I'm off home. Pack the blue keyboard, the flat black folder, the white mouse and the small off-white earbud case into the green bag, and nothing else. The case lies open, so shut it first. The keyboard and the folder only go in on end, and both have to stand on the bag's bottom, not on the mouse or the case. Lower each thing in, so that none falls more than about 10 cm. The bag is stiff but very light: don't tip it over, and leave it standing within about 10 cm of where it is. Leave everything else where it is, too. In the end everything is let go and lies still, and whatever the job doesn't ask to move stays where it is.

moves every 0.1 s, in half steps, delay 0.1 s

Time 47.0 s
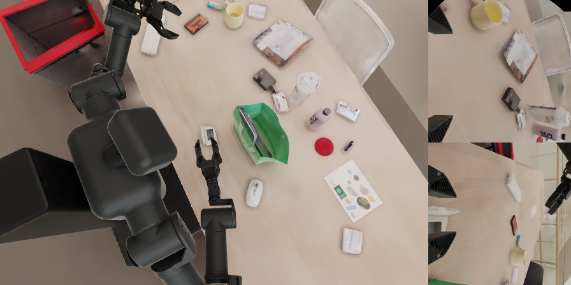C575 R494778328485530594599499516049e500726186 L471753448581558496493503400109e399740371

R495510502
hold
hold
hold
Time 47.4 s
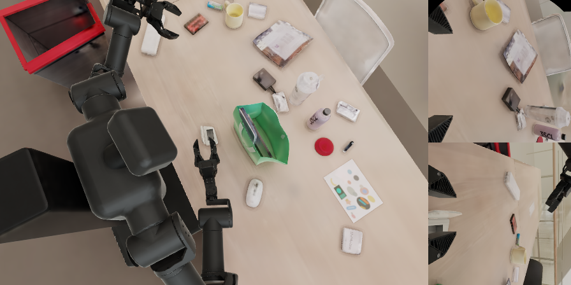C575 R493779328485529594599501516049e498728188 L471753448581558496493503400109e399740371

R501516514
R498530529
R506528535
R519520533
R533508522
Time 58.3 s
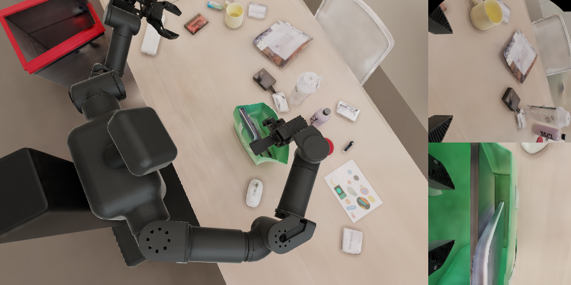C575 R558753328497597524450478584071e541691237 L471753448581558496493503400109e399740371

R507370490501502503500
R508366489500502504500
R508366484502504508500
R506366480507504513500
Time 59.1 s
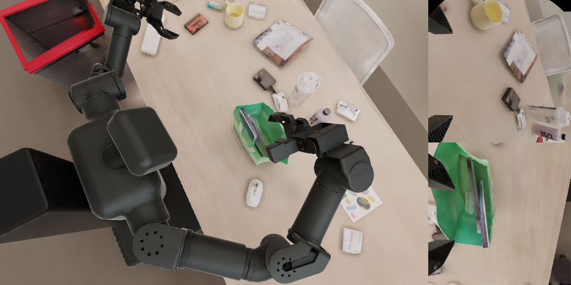C575 R550713317468586540468451581071e541679222 L471753448581558496493503400109e399740371

R415578421519516562508
R414584424518518564508
R419594427513524564510
R426600431509530564506
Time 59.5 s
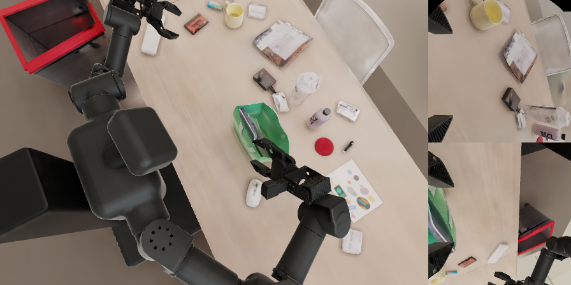C575 R533726302442556558506431572078e532691199 L471753448581558496493503400109e399740371

R440604438504534561508
R453610443500538559506
R480614453496544554507e446548462
R498618458491546550505e450548471
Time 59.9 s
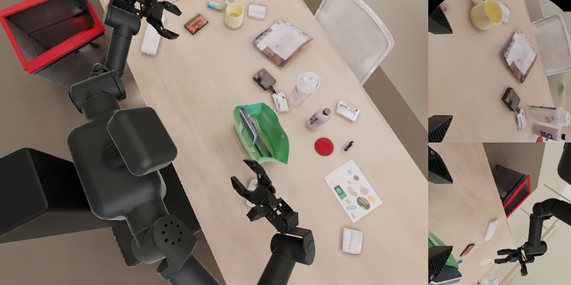C575 R524745292442527577553440561086e521699186 L471753448581558496493503400109e399740371

R520608463492552545506
R529604463489554542500
R538600459485556540500
R545596454485558537500
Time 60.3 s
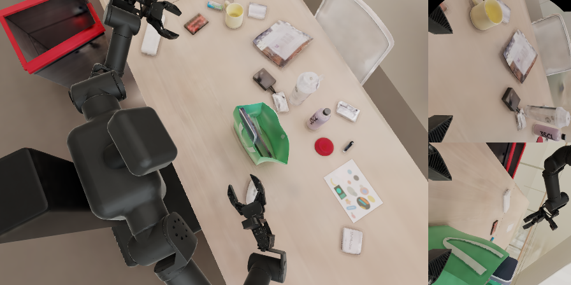C575 R530766285470517594587466534092e513706181 L471753448581558496493503400109e399740371

R549590447487558534500
R550586441486556531500
R543578441486550526500
R535564446489542524500
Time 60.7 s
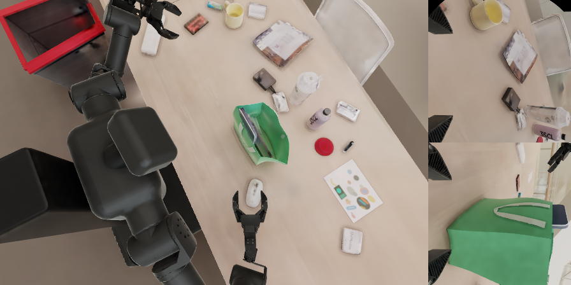C575 R543783274507523597599490495092e507707177 L471753448581558496493503400109e399740371

R521548461493528517500
R512534473494520511500
R508518486497510505500e488504493
R497506496e488504496
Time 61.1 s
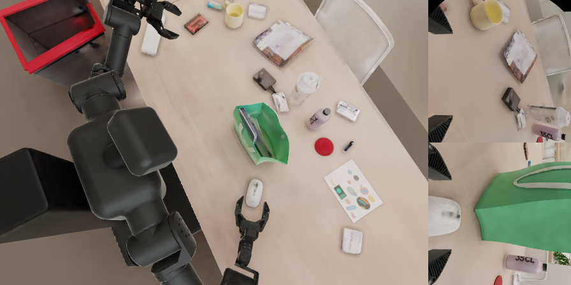C575 R548792267524529593597500475092e505708176 L471753448581558496493503400109e399740371

hold
R496502503
hold
hold
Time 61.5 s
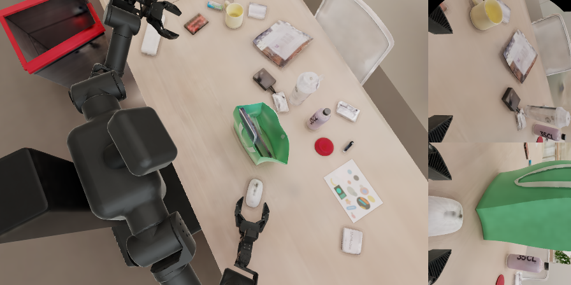C575 R548792267524529593597500475092e504709175 L471753448581558496493503400109e399740371

hold
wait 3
R501520503505500498500
R502540505513500498500
R500550509510502498500
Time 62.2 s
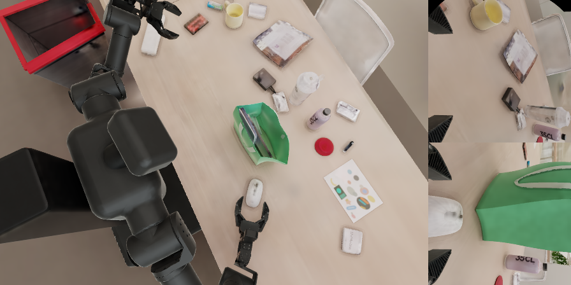C575 R548794267523526594597500476092e503712177 L471753448581558496493503400109e399740371

R502546508
R504524505503502499460
R504506500501500498460
R503500499500500500460
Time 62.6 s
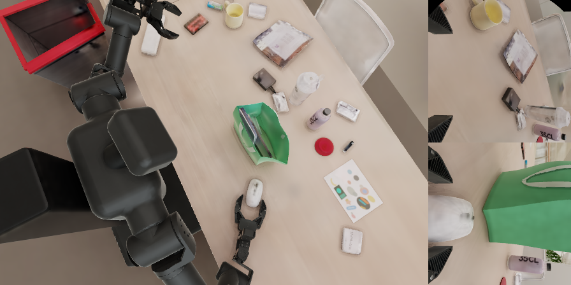C575 R548801269524522594597500475076e501722183 L471753448581558496493503400109e399740371

R503498499500500500460
R504498497500500500460
R504500497500500500460
R503500499500500500460
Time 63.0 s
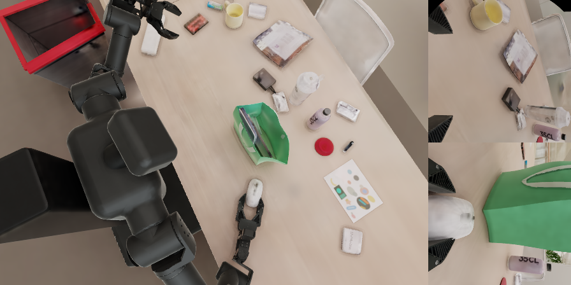C575 R548801269524522594597500475062e501722183 L471753448581558496493503400109e399740371

hold
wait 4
R500478500
R500456500
R465428502504484493490
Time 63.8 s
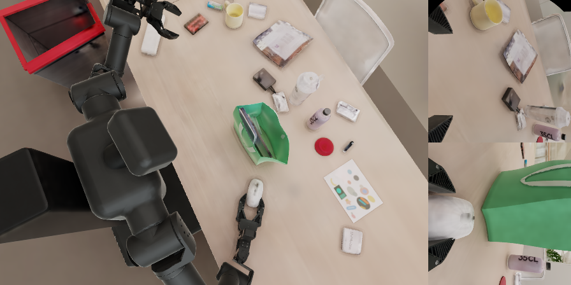C575 R548799269525523594597500475062e501720182 L471753448581558496493503400109e399740371

R429414505507468488490
R425410517511454479490
R435406529515446472490
R463402539516446466490
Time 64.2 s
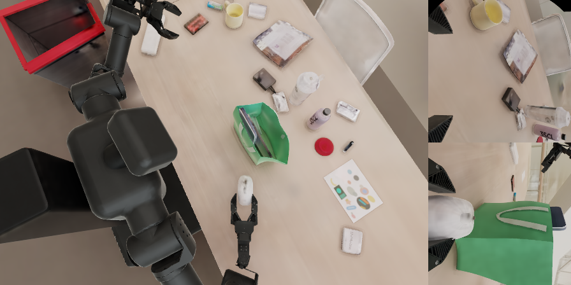C575 R532780272495514599599487507062e505711178 L471753448581558496493503400109e399740371

R482400542515448463490
R497392544515448458490
R497388544515448456490e531490519
R506380544514452453490e532484517
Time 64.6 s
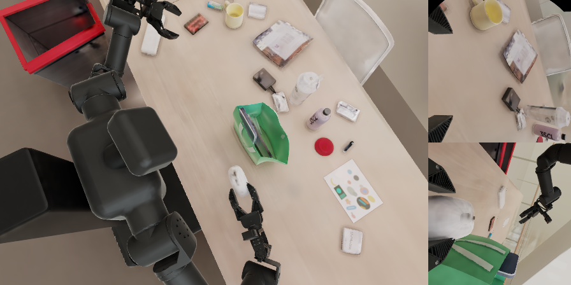C575 R528760280459512591581459542062e512708181 L471753448581558496493503400109e399740371

R511376542512454452490
R522374548508456447490
R532370555505460444490
R543372564500464441490
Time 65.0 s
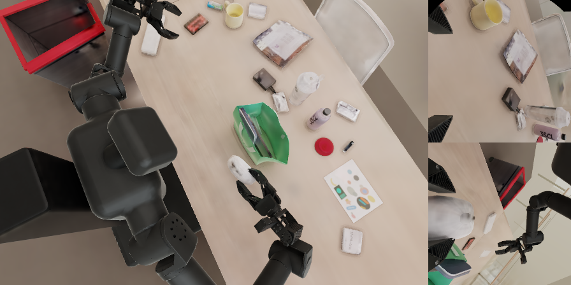C575 R531737288439528574544435561062e521703188 L471753448581558496493503400109e399740371

R552378569495468441490
R560388575490472438490e566472590
R566396581486478438490e566462606
R564402584483482439490
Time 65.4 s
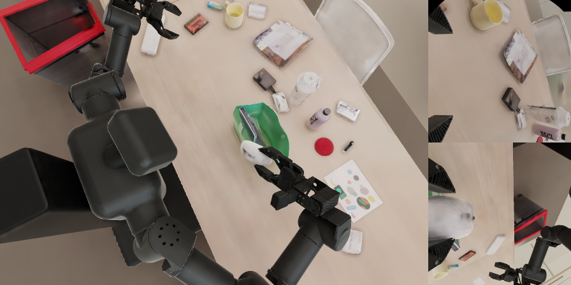C575 R543717302444561556500433574062e533695205 L471753448581558496493503400109e399740371

R561412580478484439490
R555428575475486441490
R551444570470488441490e524400608
R538474557472492451490e511410585
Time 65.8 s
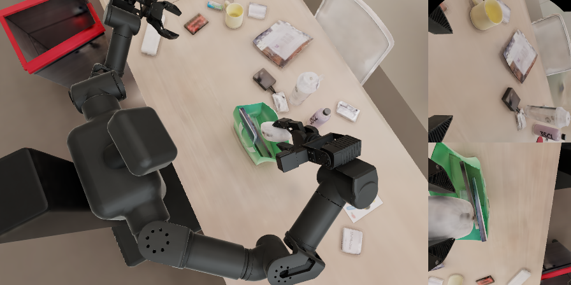C575 R554705315468587539470452583062e542684225 L471753448581558496493503400109e399740371

R532496542473494456490
R523514524479494471490
R510512519487494482490
R508508506493500492490e497476510
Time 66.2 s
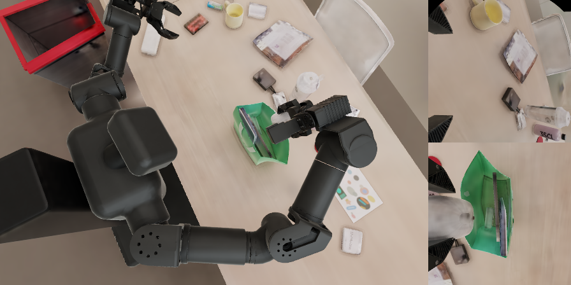C575 R560705323491597522457476587062e542672238 L471753448581558496493503400109e399740371

Re499482502
R505500496
hold
hold
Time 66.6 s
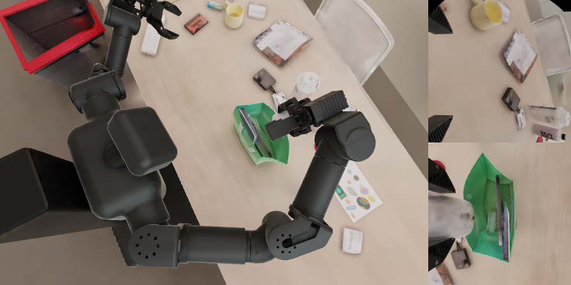C575 R560705323494598520456479587062e542669239 L471753448581558496493503400109e399740371

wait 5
R499524502499500497490
R499546502
R495574502497500496490
R495592502496500495490e501514480
R493598501497498496490e502514483
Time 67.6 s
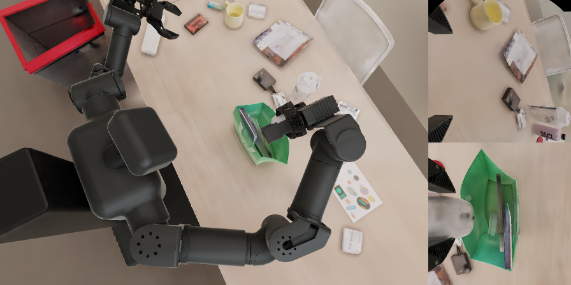C575 R560716324496598521456480588062e543673237 L471753448581558496493503400109e399740371

R500594496497500494490
R498596499497498496490
R495600502497496496490
R496596503
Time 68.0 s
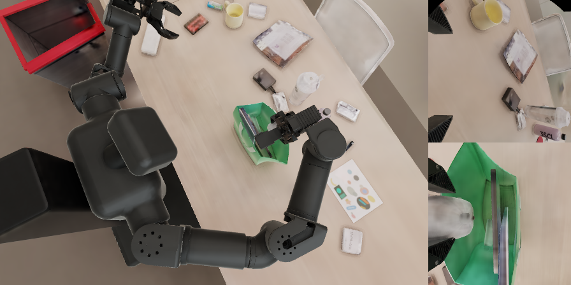C575 R561736324501598519455483587062e543678235 L471753448581558496493503400109e399740371

R495592504498496499490
R499588502
R497584501498498499490
R499580502496498498490
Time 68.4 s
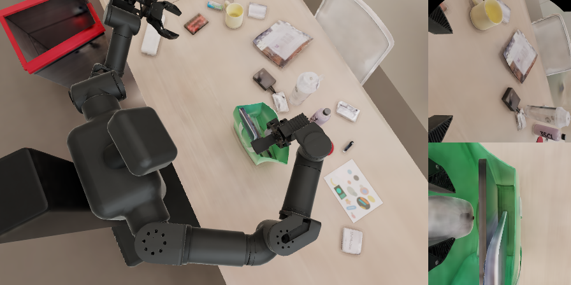C575 R562754325502598519453485587062e542686236 L471753448581558496493503400109e399740371

R501578503
R501578503498498499490e490542519
R502578501e490542519
R498566504497498501490
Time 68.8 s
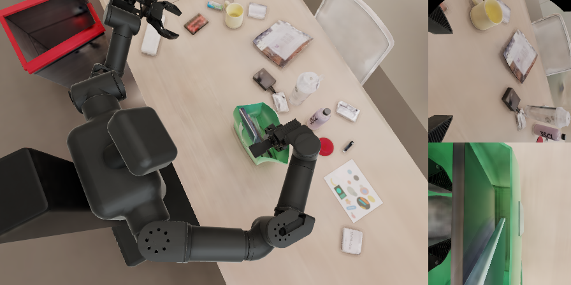C575 R563770325504598517451487586062e541693239 L471753448581558496493503400109e399740371

R499552502
R498526504500500500514
R497510501499500502513
R498500504500500500511
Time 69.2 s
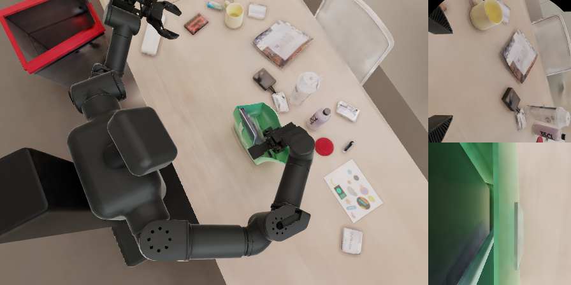C575 R563779325503599516451487586070e539696241 L471753448581558496493503400109e399740371

R501498503500500500505
hold
hold
hold
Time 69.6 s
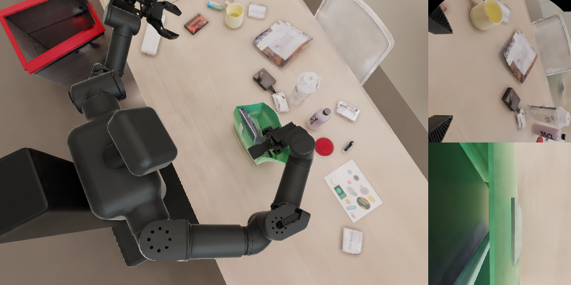C575 R563779325503599516451487586074e539696241 L471753448581558496493503400109e399740371

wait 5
R498480499
R496458500
R495432502504502500500
R493416501
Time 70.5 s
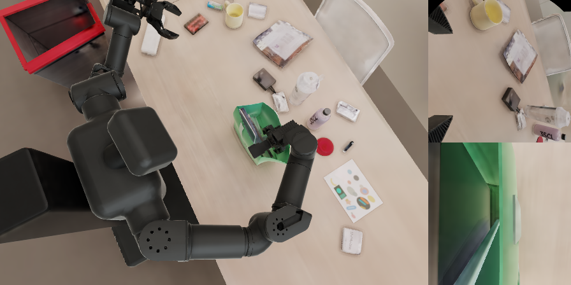C575 R562773325503599516451488586074e540694240 L471753448581558496493503400109e399740371

R494408499504500502500
R493404501505500503500
R496396500504502502500
R496388498504504502500
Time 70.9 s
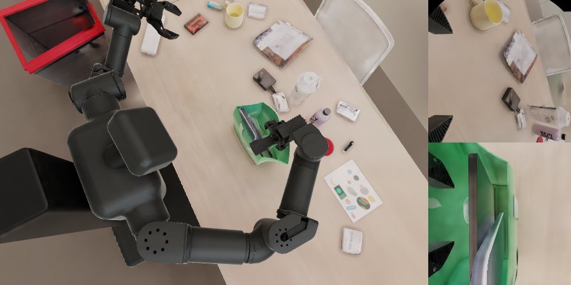C575 R560752324501598518453485587074e542687236 L471753448581558496493503400109e399740371

R496380500503502504500e505460496
R499376497502502505500e504452502
R501370498503502506500
R507368495503502506500
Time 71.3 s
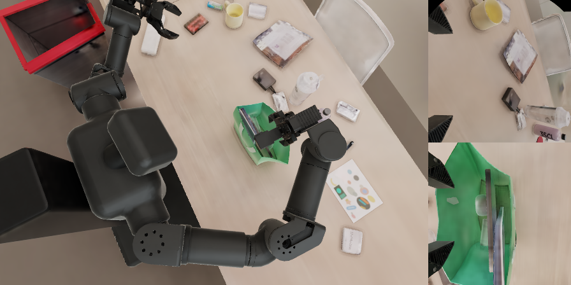C575 R559730323497598518455482588074e543679235 L471753448581558496493503400109e399740371

R524392463513500509500
R540418429521498511500
R552452407521502511500e496478423
R546472414520504509500e492482430
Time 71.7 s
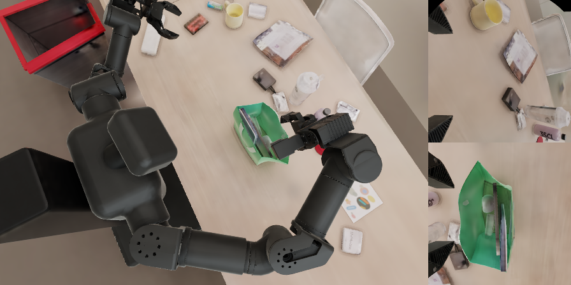C575 R564710314489595528456470584074e542672230 L471753448581558496493503400109e399740371

R538488429512504504500
R525492452509502505500
R510498478504500505500
R505504491e498492495
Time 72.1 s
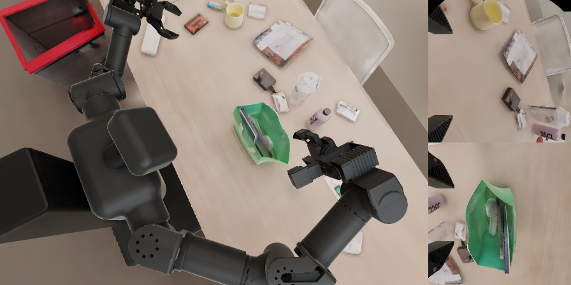C575 R571706302486592537458461582074e541670221 L471753448581558496493503400109e399740371

R498506499e499492497
hold
hold
hold
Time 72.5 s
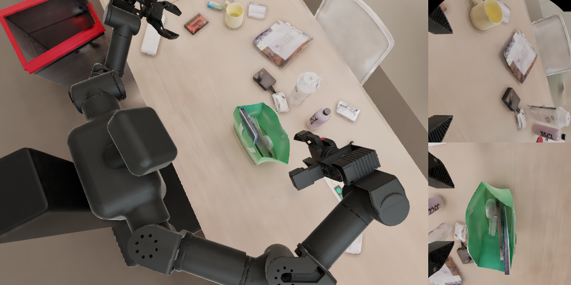C575 R571706301486592537459461582074e541669220 L471753448581558496493503400109e399740371

hold
hold
hold
hold
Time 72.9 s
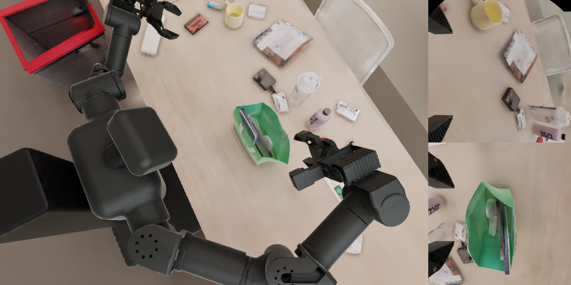C575 R571706301486592537459460582074e541669220 L471753448581558496493503400109e399740371

hold
hold
hold
hold
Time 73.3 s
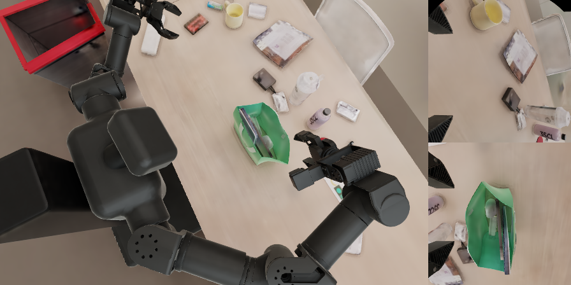C575 R571707301486592537459460582074e541669220 L471753448581558496493503400109e399740371

hold
hold
hold
hold
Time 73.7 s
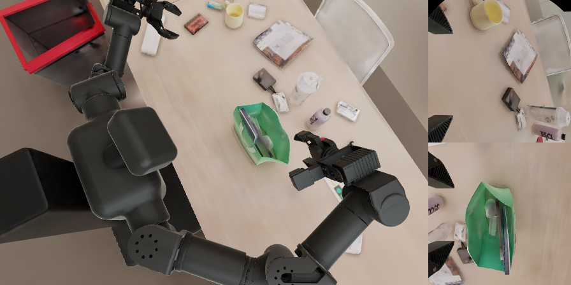C575 R571707301486592537459460582074e541669220 L471753448581558496493503400109e399740371

done
